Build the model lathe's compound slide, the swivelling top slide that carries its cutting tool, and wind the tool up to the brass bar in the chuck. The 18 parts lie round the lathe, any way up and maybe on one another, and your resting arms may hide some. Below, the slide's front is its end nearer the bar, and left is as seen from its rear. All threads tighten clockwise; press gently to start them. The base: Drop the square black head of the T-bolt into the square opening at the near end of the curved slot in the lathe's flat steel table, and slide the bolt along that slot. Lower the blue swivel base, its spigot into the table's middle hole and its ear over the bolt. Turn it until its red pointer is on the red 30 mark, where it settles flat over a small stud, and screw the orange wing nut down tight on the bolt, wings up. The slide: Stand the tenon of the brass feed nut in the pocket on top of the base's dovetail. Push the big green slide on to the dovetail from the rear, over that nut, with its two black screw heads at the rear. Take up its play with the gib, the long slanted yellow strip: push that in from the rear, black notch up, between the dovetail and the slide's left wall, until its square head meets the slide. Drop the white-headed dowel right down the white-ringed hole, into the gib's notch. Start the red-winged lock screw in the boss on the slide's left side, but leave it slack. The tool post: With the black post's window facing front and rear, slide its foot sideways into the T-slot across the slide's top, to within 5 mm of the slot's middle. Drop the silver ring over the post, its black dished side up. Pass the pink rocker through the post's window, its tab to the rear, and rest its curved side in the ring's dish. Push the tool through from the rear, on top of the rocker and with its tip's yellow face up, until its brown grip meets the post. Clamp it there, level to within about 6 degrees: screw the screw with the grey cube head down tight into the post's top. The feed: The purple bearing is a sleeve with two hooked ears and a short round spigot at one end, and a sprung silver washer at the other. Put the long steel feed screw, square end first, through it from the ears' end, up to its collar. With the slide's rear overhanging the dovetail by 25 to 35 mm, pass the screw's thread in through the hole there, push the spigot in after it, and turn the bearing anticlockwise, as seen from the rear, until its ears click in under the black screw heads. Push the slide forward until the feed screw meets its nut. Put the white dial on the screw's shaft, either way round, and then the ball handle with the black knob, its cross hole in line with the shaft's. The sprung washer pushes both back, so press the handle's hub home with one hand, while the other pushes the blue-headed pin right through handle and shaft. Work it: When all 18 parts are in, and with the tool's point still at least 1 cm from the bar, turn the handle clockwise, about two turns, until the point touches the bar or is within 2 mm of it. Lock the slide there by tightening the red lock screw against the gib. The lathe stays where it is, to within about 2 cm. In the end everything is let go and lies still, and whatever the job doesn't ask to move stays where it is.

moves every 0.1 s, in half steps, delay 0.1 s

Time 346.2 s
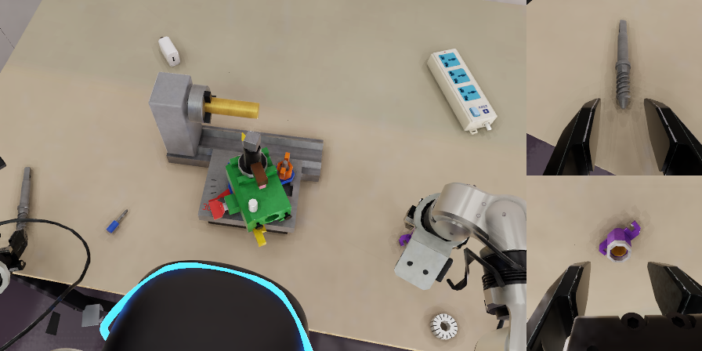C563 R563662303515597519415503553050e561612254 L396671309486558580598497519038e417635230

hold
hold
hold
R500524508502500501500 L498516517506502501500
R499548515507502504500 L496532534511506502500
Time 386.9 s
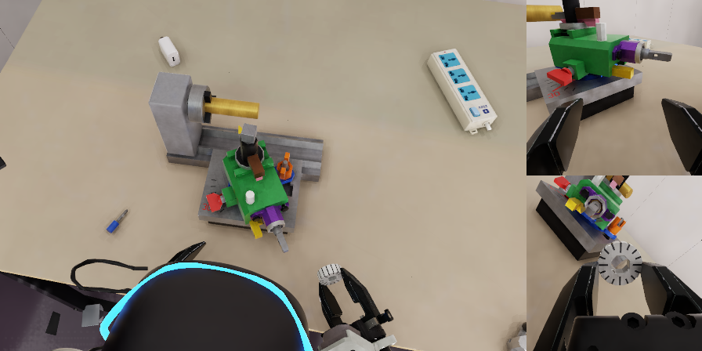C563 R522656287460500592570435530035e546641203 L486659293568502573573502432069e426644227

R415496516535476502490 L505498495
R447500511515486503490
R467502500505492503490
R479500491499494504490
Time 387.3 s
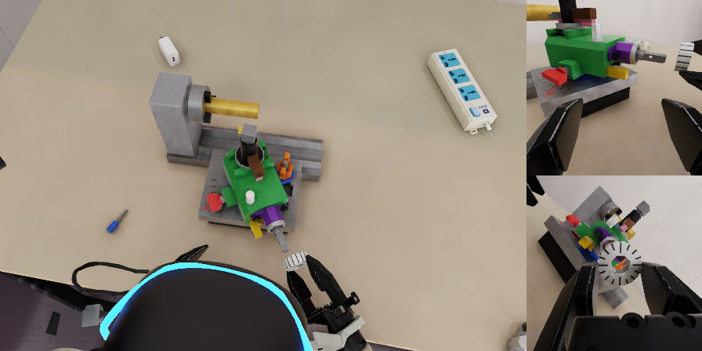C563 R512655291450483585565427524035e542648212 L486658292568501573573501432069e427644226

R482496492501496506490
R482496492501496506490
R482496492501496506490
R486496493499496504490
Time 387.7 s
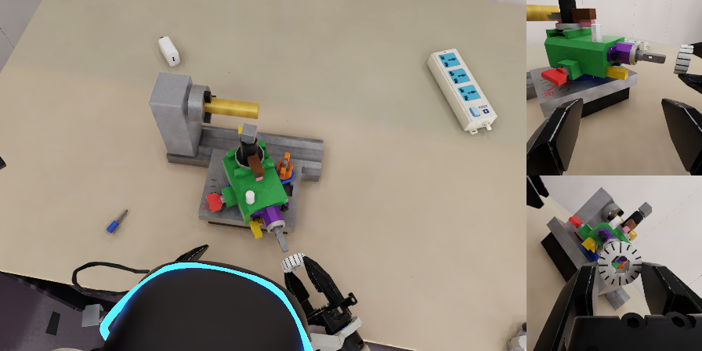C563 R511655290450483585565428524035e542648212 L487658292568501573573500432069e427644226

R491496496
R496498499
hold
hold
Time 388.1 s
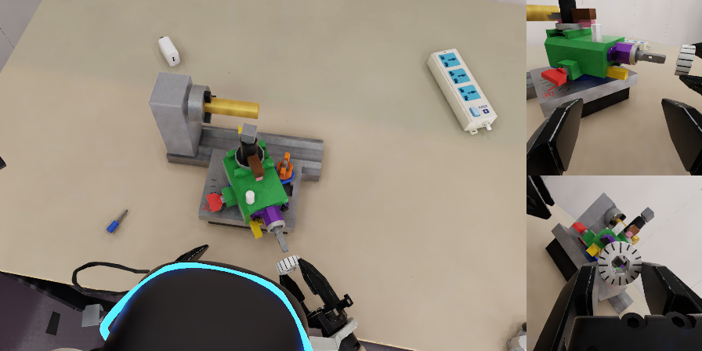C563 R509655289448483584565428525035e541648211 L487658292568501573573500432069e427644226

hold
R501502506500500502490
R501504512
R500502516505500503490
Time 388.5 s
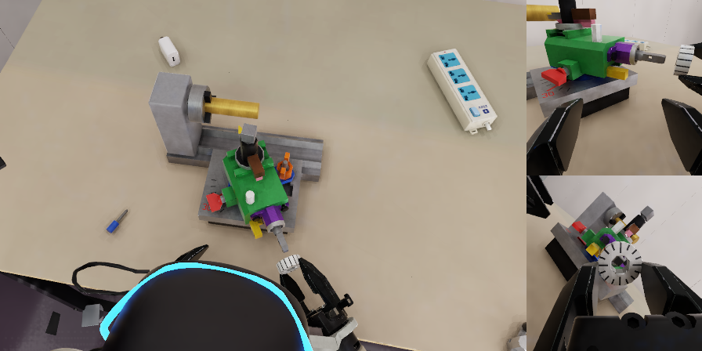C563 R509655290449482584566429525035e541648212 L487658292568501573573500432069e427644226

R500502516
R500502508
hold
hold
